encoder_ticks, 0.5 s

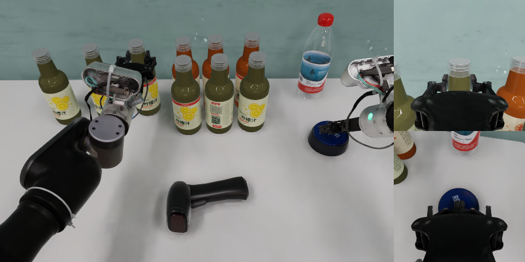R joints 42 46 -46 -85 76 46 -28, 586 -275 60, 64 7 -77, 11 -99 0, 0. L joints -43 11 42 -46 -22 -11 16, 740 149 165, 99 -14 1, -14 -99 0, 36. Camera 110 25 588, 68 0 -73, -4 -100 -4
2522,2574,1530,1086,2914,2572,1730,0,1563,2176,2529,1525,1794,1924,2226,36

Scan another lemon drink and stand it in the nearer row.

2522,2574,1530,1086,2914,2572,1730,0,1602,2228,2524,1377,1788,2004,2250,0
